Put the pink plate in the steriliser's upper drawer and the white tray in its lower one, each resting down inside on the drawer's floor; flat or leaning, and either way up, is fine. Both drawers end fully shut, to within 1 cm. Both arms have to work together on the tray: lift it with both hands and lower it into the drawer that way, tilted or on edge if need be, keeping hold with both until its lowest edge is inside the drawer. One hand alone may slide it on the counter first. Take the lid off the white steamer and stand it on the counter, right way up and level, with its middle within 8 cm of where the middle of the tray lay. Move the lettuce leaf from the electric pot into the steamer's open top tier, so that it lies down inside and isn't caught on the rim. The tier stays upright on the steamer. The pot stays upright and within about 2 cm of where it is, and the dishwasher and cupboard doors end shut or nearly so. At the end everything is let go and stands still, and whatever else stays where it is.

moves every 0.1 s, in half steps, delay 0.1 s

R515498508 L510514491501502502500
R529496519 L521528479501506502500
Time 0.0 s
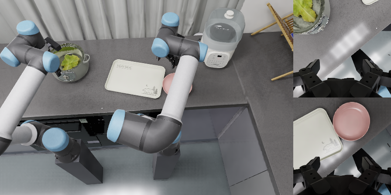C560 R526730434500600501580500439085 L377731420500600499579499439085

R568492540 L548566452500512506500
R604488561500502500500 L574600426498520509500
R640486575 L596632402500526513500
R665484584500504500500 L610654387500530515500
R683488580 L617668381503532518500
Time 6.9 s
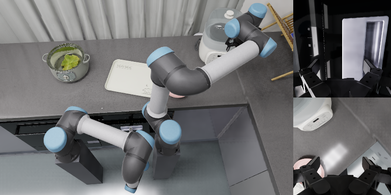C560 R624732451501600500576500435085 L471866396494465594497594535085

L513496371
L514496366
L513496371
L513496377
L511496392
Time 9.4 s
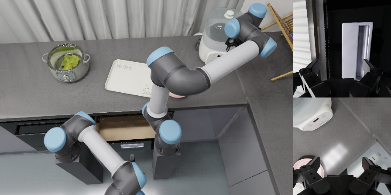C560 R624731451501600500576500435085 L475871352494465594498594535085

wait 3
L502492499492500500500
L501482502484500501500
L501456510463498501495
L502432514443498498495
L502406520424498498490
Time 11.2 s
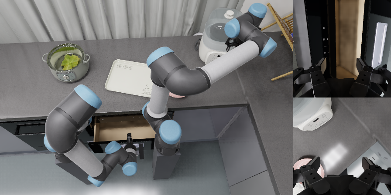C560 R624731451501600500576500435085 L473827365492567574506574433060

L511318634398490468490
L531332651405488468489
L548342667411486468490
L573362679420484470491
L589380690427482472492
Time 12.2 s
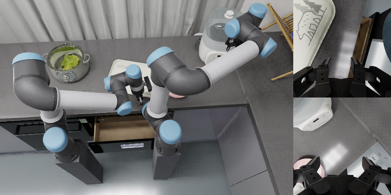C560 R624731451501600500576500435085 L494789416510599493530490405038

L642482700457480490494
L644490699460480491493
L645494696462480491494
L643498691464480492495
L639502684467482493495
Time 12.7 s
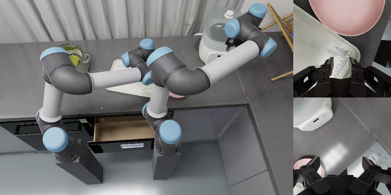C560 R624731451501600500576500435085 L516787445517595473539469413030

L622504662471484494500
L605504642475486495500
L579504608480488496500
L557504579487492498500
L534502550491494498500
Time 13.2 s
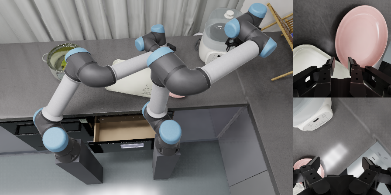C560 R624731451501600500576500435085 L532787465521590463544457421027

L519502530496496499500
L510500518
L503500511
L500500506
L497500505
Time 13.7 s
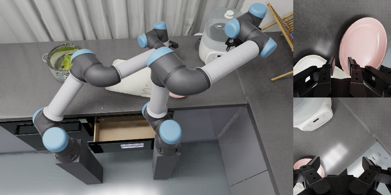C560 R624731451501600500576500435085 L536787469522589461545455423027

L497500505
L497500505
L497500505
L499500504
L499500502
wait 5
L501510498
L503520495
L508542485
L512562478
L515566473
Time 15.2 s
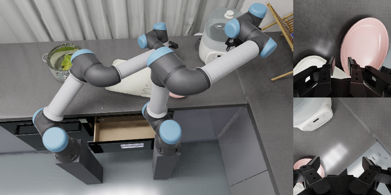C560 R624731451501600500576500435085 L536789469523589461545455423027

L515568473
L511554476
L509542481
L506528486498502501475
L505518490498502501475
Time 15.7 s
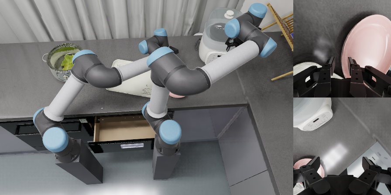C560 R624731451501600500576500435085 L537798466523589461545455423027

L504512493500502500475
L505508494
L503504495500500500488
L503504495
L501504496
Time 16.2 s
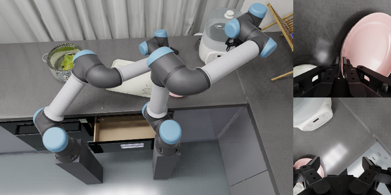C560 R624731451501600500576500435085 L538799466523589461545455423006

L501504496
L501504496
L501502496
L501502496
L501502496
L501496496
L501488496
L501468496
L501450496
L501438498
L501430498
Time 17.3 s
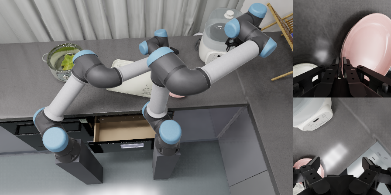C560 R624731451501600500576500435085 L538798465523589460546454424006

L503436497
L504444499
L504458499
L504468499
L504474499
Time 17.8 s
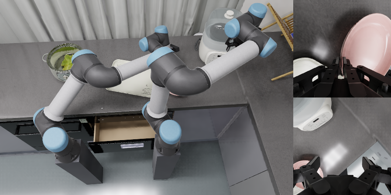C560 R624731451501600500576500435085 L537791465522589460546454424006

L504478499
L503480497
L503482497
L503482497
L503484497
L504484499
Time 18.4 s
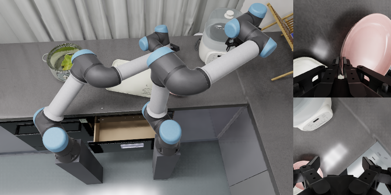C560 R624731451501600500576500435085 L538790465522589460546454424006

L504486499
L502490499
L502492499
L502494499
L500494500
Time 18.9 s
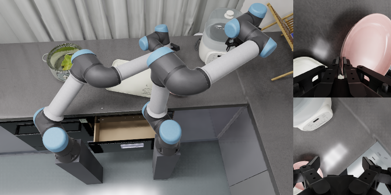C560 R624731451501600500576500435085 L538789465523589460545454423006

L500494500
L500496500
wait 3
L491494492497508497494
L481492485496516493494
L453484468490538486494
L427478453483556478494
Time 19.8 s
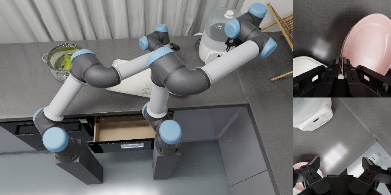C560 R624731451501600500576500435085 L537788464523589459542453422006

L406472437479572473494
L390466427476584468494
L380464415473590464494
L372464409470594463494
L366466394470594463494
